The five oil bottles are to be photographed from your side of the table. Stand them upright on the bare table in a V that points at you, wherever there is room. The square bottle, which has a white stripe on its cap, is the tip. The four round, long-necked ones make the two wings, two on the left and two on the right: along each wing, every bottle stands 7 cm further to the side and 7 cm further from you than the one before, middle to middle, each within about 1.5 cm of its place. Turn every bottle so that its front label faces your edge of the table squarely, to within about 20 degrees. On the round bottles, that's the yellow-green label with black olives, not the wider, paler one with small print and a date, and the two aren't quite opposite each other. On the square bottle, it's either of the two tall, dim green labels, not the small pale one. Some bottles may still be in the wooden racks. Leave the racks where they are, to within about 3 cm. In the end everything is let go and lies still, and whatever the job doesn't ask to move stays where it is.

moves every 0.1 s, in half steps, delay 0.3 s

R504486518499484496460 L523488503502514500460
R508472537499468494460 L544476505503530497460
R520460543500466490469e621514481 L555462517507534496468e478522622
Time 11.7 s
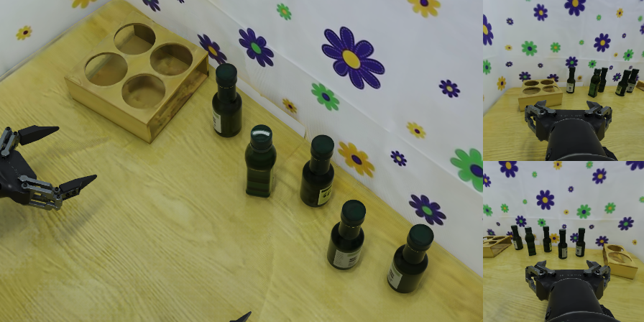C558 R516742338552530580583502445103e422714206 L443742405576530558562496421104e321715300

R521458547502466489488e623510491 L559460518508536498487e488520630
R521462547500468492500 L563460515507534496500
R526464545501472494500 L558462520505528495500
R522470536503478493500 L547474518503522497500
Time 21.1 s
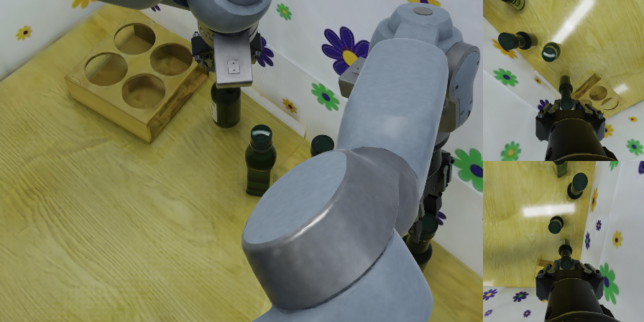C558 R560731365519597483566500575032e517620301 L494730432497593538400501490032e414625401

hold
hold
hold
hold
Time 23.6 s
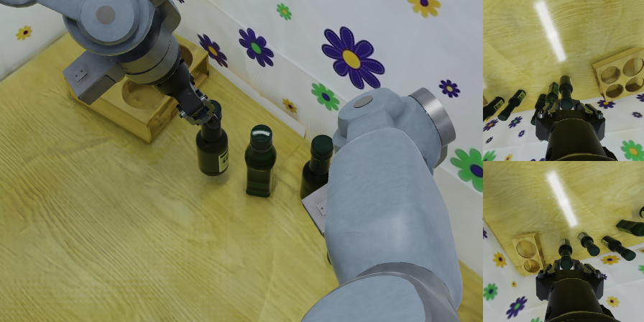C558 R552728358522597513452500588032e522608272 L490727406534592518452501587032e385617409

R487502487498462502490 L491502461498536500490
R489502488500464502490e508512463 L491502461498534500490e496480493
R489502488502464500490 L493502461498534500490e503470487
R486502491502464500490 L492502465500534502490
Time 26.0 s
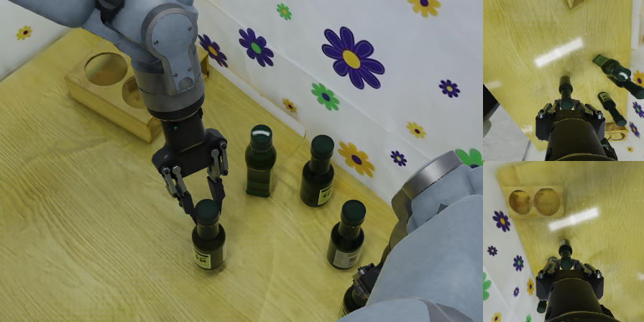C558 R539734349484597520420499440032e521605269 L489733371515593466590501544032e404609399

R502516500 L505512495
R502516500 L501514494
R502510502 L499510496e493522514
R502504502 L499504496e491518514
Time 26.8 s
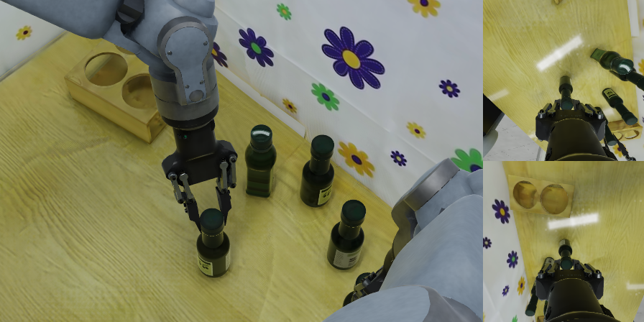C558 R540738349482597518428500431032e522607272 L490737369511593465594501534032e407617402

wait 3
R500500500500500500532 L500500500500500500531
R500500500500500500532 L500500500500500500531
R500480500500502500527 L500474500500498500528
R500460500500504500510 L498450500500496500511
R496446511500508500500 L520432516500484498500e474482504
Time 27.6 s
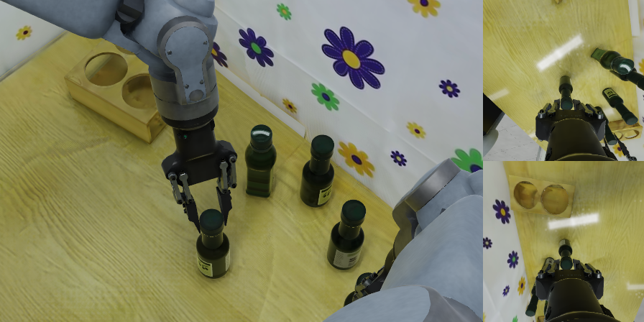C558 R540738349482597518428500431043e522607272 L490737369511593464594501534043e406616402

R493446522498512502500 L538430531500472500500e480490504
R490454531500514502500 L552452542500474500500
R496464536500514500500 L559474544502478498500
R495470534500512500500 L559490546502478500500
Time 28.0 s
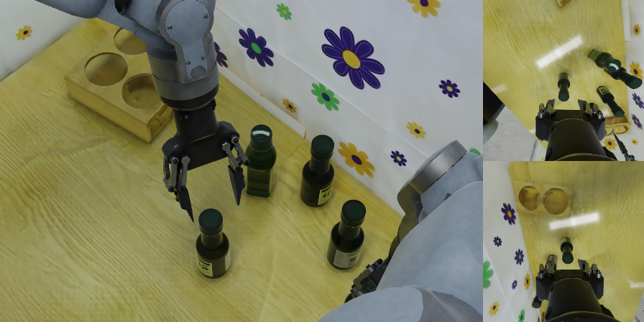C558 R540730350483597519425500434062e520603271 L493726371514593465591502542061e403614402

R493480541500512500500 L559496544500478500500
R493490544500514500500 L559498546500478500500e529534500
R494496546500512500500 L558502549502478500500e529538500
R495500524500506500500 L537500527502488500500
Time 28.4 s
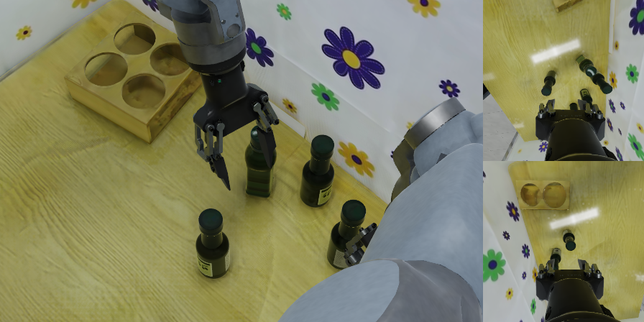C558 R539723357485597520419500442062e518601273 L504721380521592468582502557061e406615401

R497502521500510500500 L537504527500486500500
R495506526500514500500 L547506535500478500500
R492506528500512500500 L545508535502480500500
R495506522498512502500 L537506529502480500500
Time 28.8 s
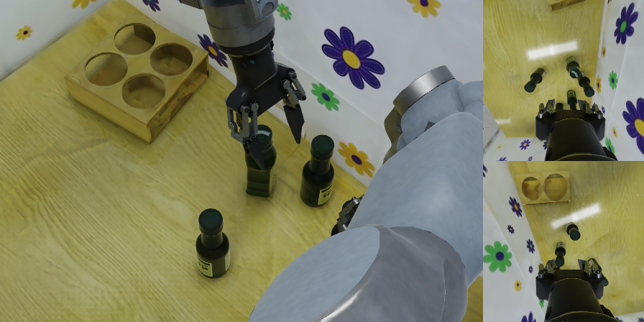C558 R538722365487597522414500448062e517601278 L514720388525593471574501568061e411620401

R496506519500512502500 L532506524500478500500
R498506517500510500500 L527508519500482500500e512522499
R496504509498508500500 L519506512500488500500
R496504509500508500500 L516506509500488500500
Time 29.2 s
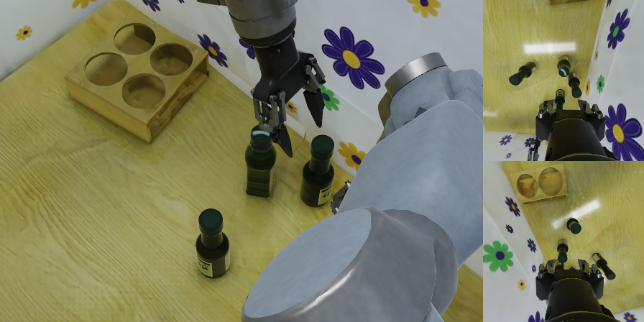C558 R538723370489597523410500456062e517602281 L522721394529593475562502578061e415624399

R498504509500508500500 L514506509502486500500
R493506508498508502500 L512506508502486500500
R493508508498508502500 L511506504500486502500
R497504505e489490515 L506506501500492502500
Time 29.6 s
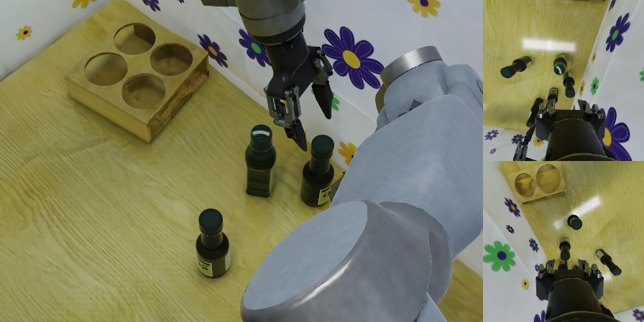C558 R538723373491597524407501462062e517603282 L526722397532592479553502585061e417627399

R497504505500508500500e487488515 L509506502500488500500
R501504506500512498500 L510508506500482500500e505492495
R498504500498508500500 L502508502500490500500e506484490
R495504497 L497506505
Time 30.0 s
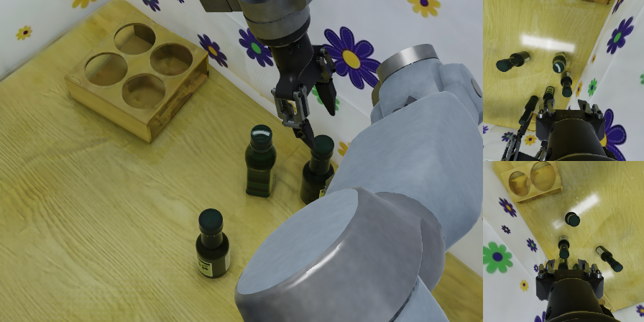C558 R537724375491597524406499467062e516603284 L528723399533593482544501590061e417628399

R493504497e493494506
R495502497e493494506 L500504498
L500504498
L498504498
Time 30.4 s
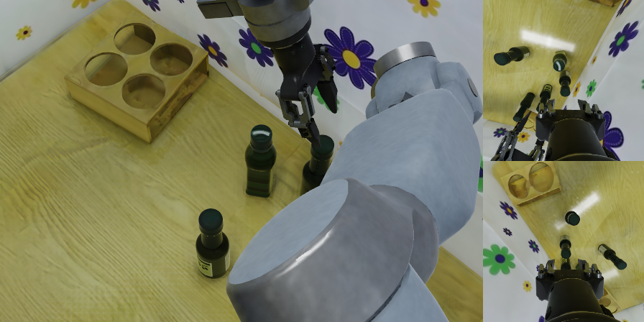C558 R537724375493597524404500471062e515602286 L529723399535592484538502592061e418626399

hold
hold
hold
hold
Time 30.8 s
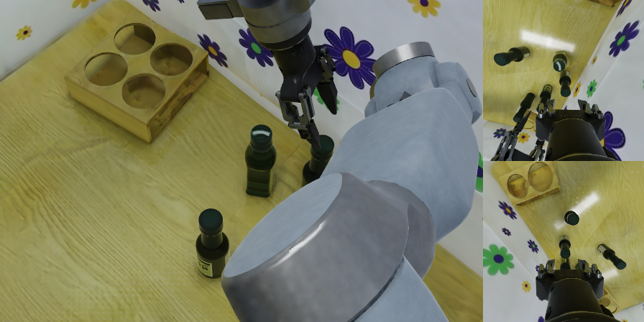C558 R537725375493597524404500472062e515602286 L529723399535592484539502592061e418626398

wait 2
R500520502 L500520500
R502538502 L500538500
R502534500 L498534498
R502526500 L498526498
R505522503 L502522502e509502494
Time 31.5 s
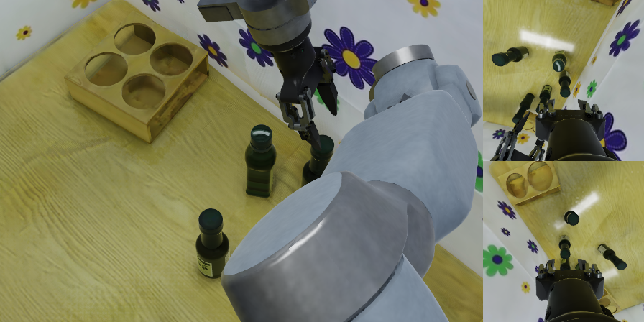C558 R537727375492597524404500471062e515602287 L529726399535592484539501592061e418627398

R502526502e499508515 L500526498e510502492
R502518502e497504513 L498518502
R504514499 L500514502
R504514499 L500516500
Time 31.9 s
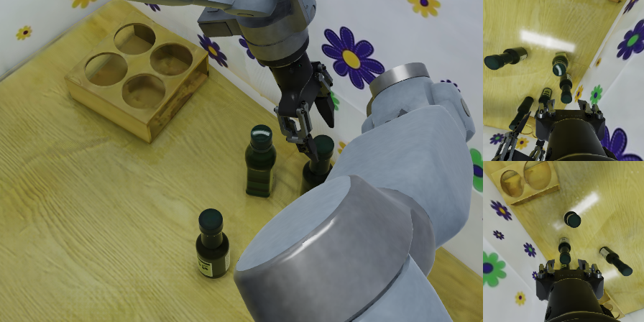C558 R537732375492597524404499471062e516605288 L529732399535592484539502592061e419629398

R502518500 L500516500
R504514501 L500512500
R504512501 L500512500
R504512501 L500512500
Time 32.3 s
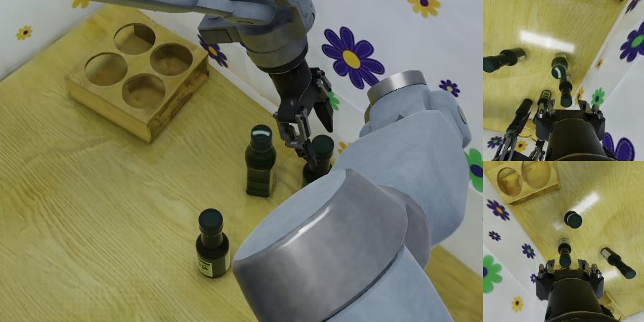C558 R537735375492597524404499471062e516606290 L529735399535592484539501592061e420630398

R502508502 L500510500
R502504502 L502504500e507496494
R504500501 Le505494495
hold
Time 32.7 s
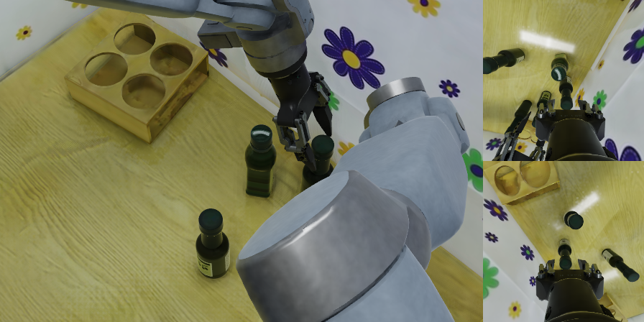C558 R537738375492597524404499471062e516608291 L529737399535592484539502592061e421632398

L501498504
hold
hold
hold
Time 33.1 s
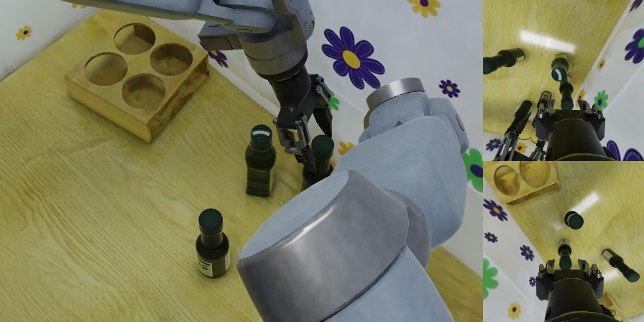C558 R537738375492597524404499471062e516608291 L529737399534593484539502592061e421631397

hold
R500500500502500500460 L500500500500500500460
R500500500502500500460 L500500500500500500460
R496500499500500500460 L500500500500500500460
R496500501500500500468 L500498500500500500467
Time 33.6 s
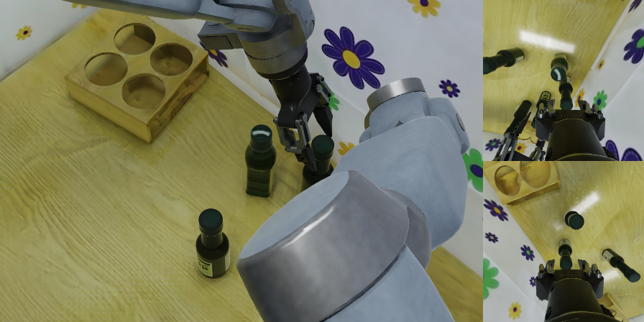C558 R537738375492597524404499471062e516608291 L529737399534592484539501592061e421631397

R498498500500500500470 L500498500500500500470
R498498500500500500470 L500498500500500500470
R498486500500492500470 L500486500500506500470
R500474500500486500490 L500474498500512500490
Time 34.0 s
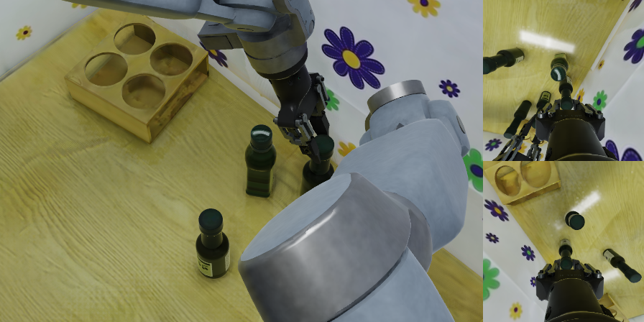C558 R538738375493597525404500472032e517608291 L529737399534593484539501592032e421631397

R505464503500474500490 L505464503502526500490
R510458506502464498490 L504462501502536500490
R512472508502480498490 L506476507502520498490
R510486506 L505490511
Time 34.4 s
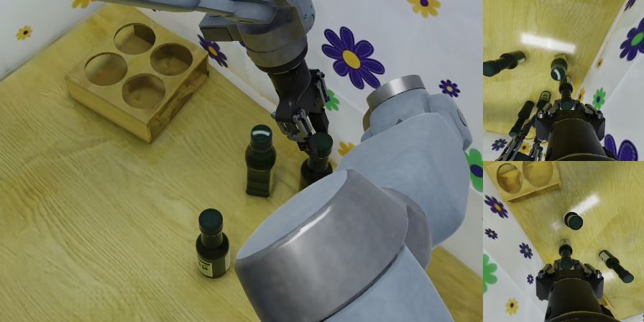C558 R536735374489597523407498463032e516607291 L528734398532593481546502589032e422630397

R505498503
R504498501
R504498501
R504498501
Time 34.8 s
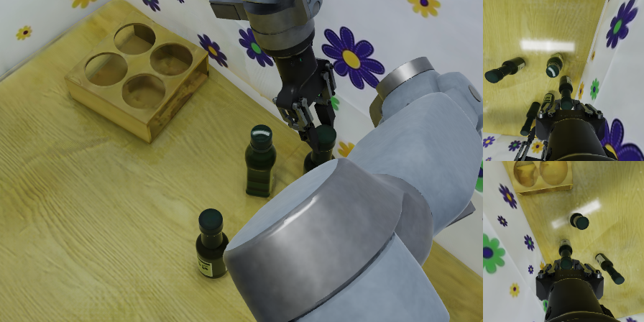C558 R537731375487597522412499452032e515605291 L529730398531592477557501582032e424628394

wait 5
R492496493502484500490 L497498486500514500490
R485492487502468500490 L492496473500530500490
R476490483500464500490 L485494460500536502490
R471492480498464500490 L481490453500536502490
R460492476498462500490 L467488452500536500490e483496514
R455492473500462500490e500488482 L454490449500536500490e468494523
R450494468500462500490e502488479 L443492453496536501490
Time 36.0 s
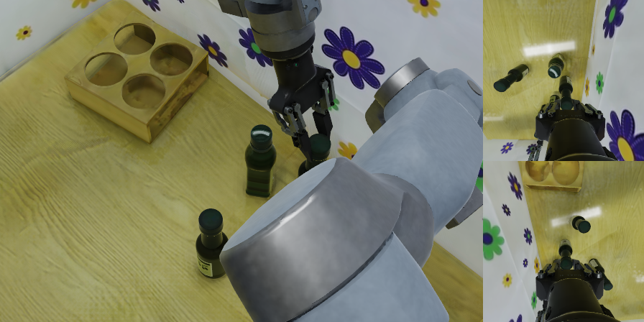C558 R534730372483597519424500435032e514604290 L526729393525593472572501569032e424628394

R446496469500462502490 L436492463498538500490
R448498467500462502490 L433494482498536500490
R453500461500462502490 L429498495500536502490e462496525
R460504460498462502490 L430504507500536502490e464506524
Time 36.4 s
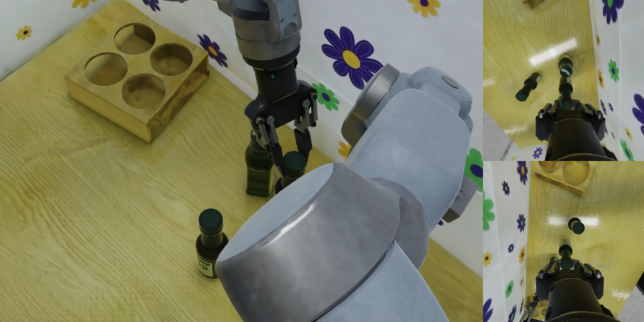C558 R526728366479597514446500416032e514601288 L516728385517593466588501547032e420626397

R466508458498464500490 L438504506496536499490
R477512460500464500490 L446510514498536500490
R484514463500462502490 L453514521500534502490
R493516469500464502490 L464516522500534500490
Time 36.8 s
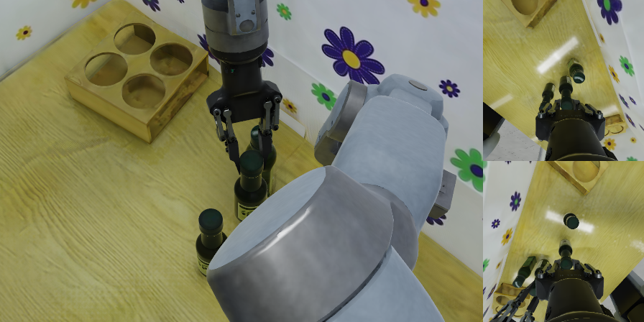C558 R517729359476597507472500404032e513599286 L502728386507593463598501522032e413625401

R494518475500466500490 L471516525500532500490
R494514483500480500490e516518490 L485510516500518500490
R495512487498478502490e522524489 L490512512500520500490
R495514489500472502490 L490514508500528500490
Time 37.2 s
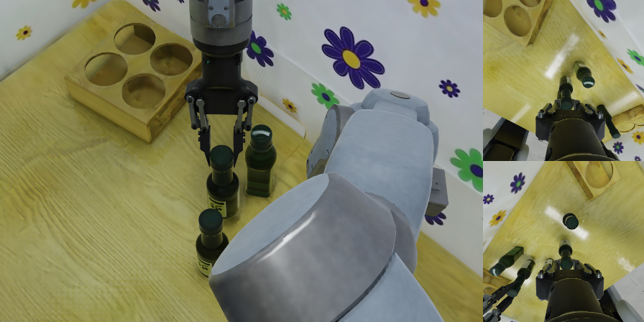C558 R515731352475597501496500400032e513599285 L493730390498593462600501498032e412627402

R499512496500478502490 L495512505500520502490
R499510496500486502490 L500508502500512500490
R501512496500490500490e521526485 L500510502500508500490e503520503
R497512497500490500490e524530480 L498512502500508500490e501522504
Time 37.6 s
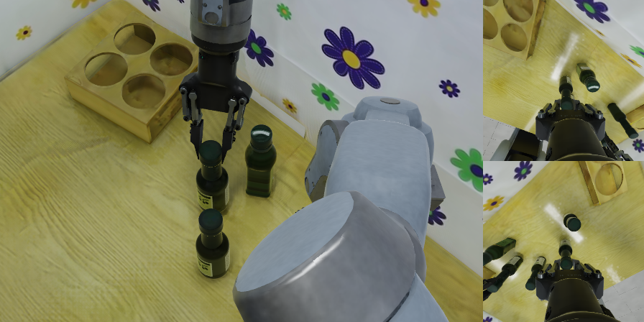C558 R515734348475597496515499401032e516603284 L489733394491593463598501480032e414630402

R496510499500492502490 L500510500498506498490
R496510501 L500508502
R500514500 L500510500
R498510500e513518487 L500506498
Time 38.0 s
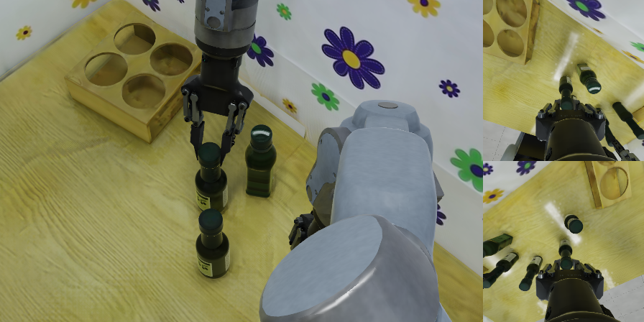C558 R516736347476597493525499403032e519607282 L489736395488593464596502472032e415634402

R498504500e513516485
hold
hold
hold
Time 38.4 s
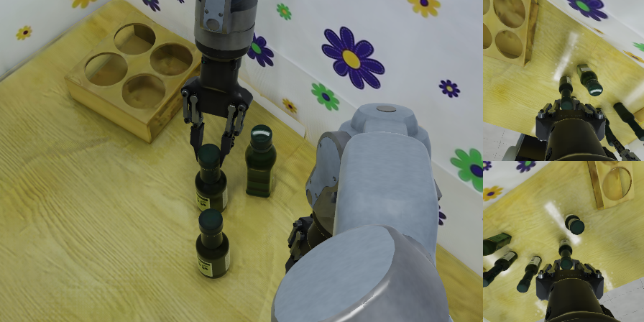C558 R516738347476597493526499403032e521609282 L488737395488593464596501472032e415635402

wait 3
R498500498500500500532 L502500500500500500531
R498500498500500500532 L502500500500500500531
R500476498500502500527 L500484500500498500528
R500452500500504500510 L500468500500494500511
R499440523502512500500e501488475 L500466500500490500500
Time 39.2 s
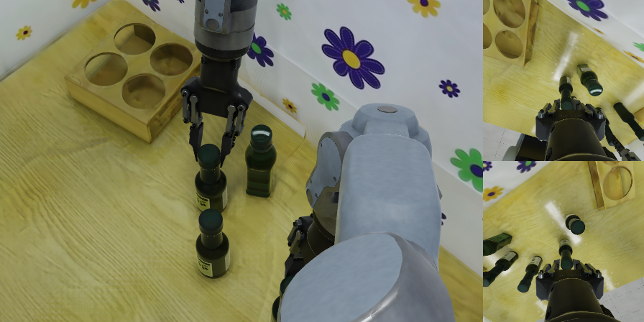C558 R516738347475597493526499403043e521610281 L488737395488593464596501472042e415634402

R492440539502520500500e501496485 L498474500500488502500
R492452539502518500500 L498480498500490502500
R495468550500516500500 L498482498500488500500
R492480565500518500500 L498482498500484500500
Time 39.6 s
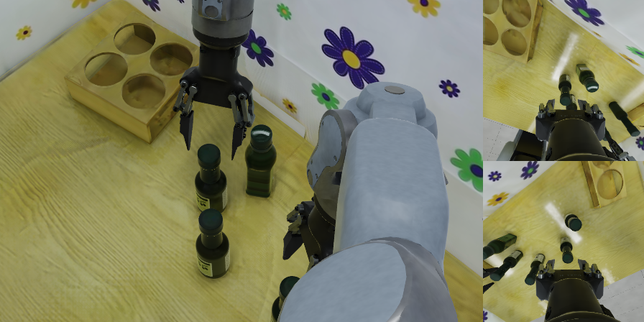C558 R515729349475597494519499402062e521608279 L489732395490593464597501477061e413631403

R491486570502518500500 L498482498500484500500
R492490567500520500500 L496484501500484500500
R491494572500520498500 L493484504498484500500
R491496572500518498500 L491484506498484500500
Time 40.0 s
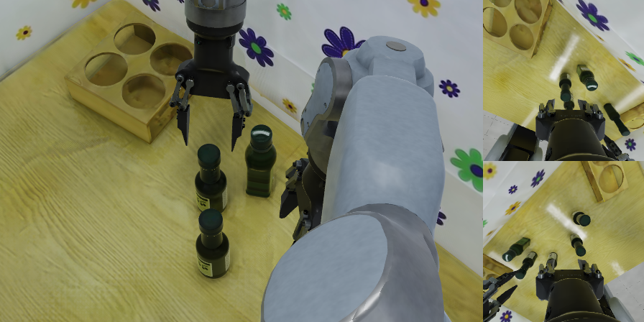C558 R513723360474597498506500400062e519607283 L489727395494593463599501487061e410628404

R491498570500518500500 L491486506500482502500
R493502571500520500500 L489486506500482502500e482472500
R491502572500520500500 L489488506500484500500e481470498
R489502572502522500500 L485488514502480502500
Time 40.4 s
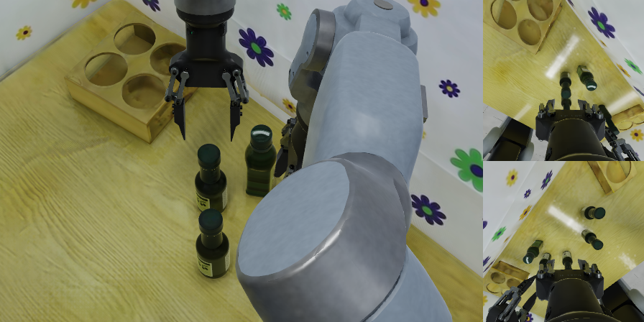C558 R511721373475597501494499400062e516609292 L488724396499592462600501498061e406626405

R492504567502522500500e492532537 L482488512500480502500
R495504550500518500500e498532527 L485490507500486500500
R495506542500518500500 L487494507500484500500
R496504538500518500500 L487494507498484502500
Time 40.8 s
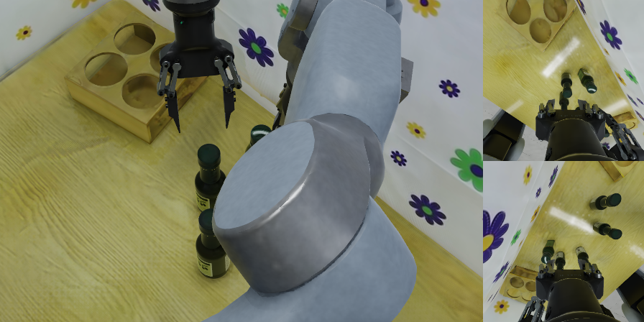C558 R509722389475597506476500403062e513613302 L487720398504593463599501514061e401620406

R493504532500516500500 L488494509498486502500e487480497
R497504521500510500500 L491496506500490502500e494478493
R498502517502512500500e506516501 L491496506502490502500
R498502517502514500500e508518498 L492496502500488500500
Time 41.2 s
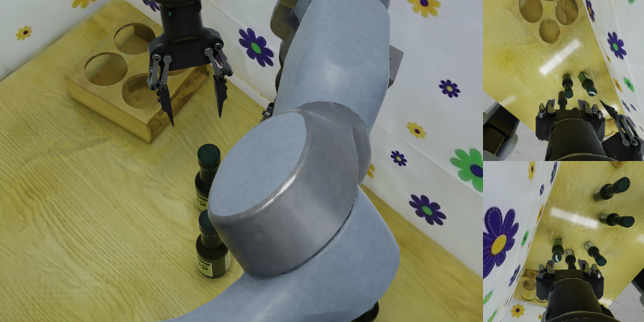C558 R508723397476597509464499407062e512618307 L485718399509592463597501525061e396617407

R495504515500514502500 L491496504500486500500
R495506513500512500500 L491498506500488502500
R495504515500514500500 L491496504498484502500
R495502513500516502500 L491494506498478500500
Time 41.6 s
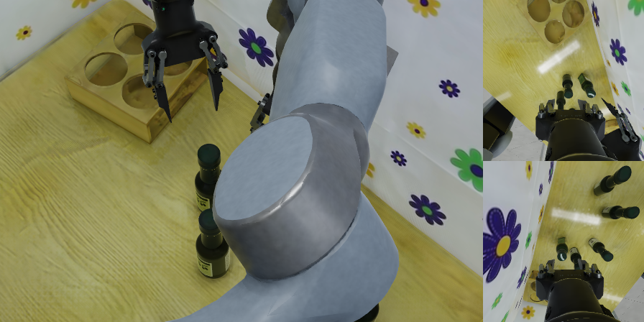C558 R507724401478597511455500411062e512620308 L484716400512593464594501533061e393614406

R496504509500512500500e507516496 L491496506500484500500
Re507514496 L494500499
R494502499 L495502497
L496502501
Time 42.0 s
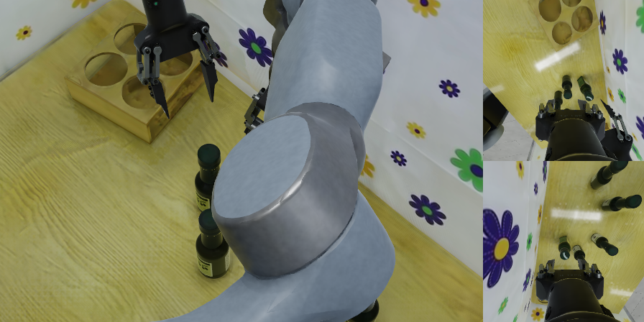C558 R507724404479597514446500416062e512621309 L483715402516592465590501545061e389613406

L498504502
L498504502
hold
hold
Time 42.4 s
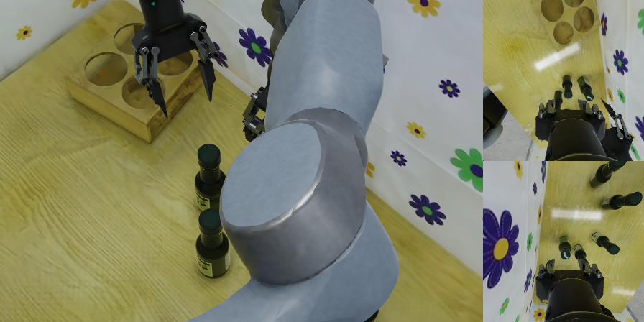C558 R507725404479597514445500417062e513623308 L483714401517592466589501545061e388612406

hold
R500518502
R500534502
R500530502
R502524502
R505522503e508526500
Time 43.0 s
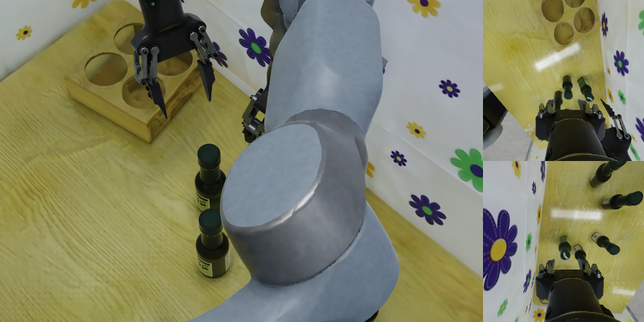C558 R506727404479597514445500417062e513624308 L482715402517592466589501546061e388612407

R502524502e510530498
R498514502
R501510504
R503512503
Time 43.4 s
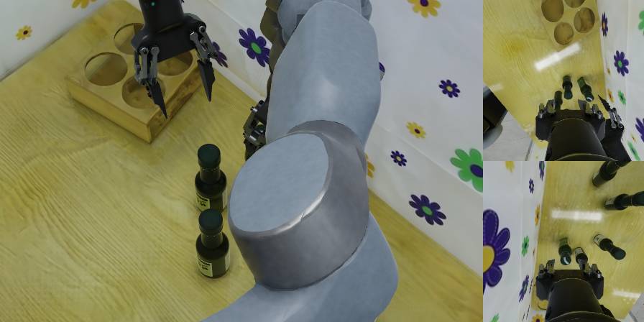C558 R507732404479597514445500416062e514628309 L482715402517592466589501546061e388612407

R502516502
R500510502
R501508504e505520497
R503510503e507522496
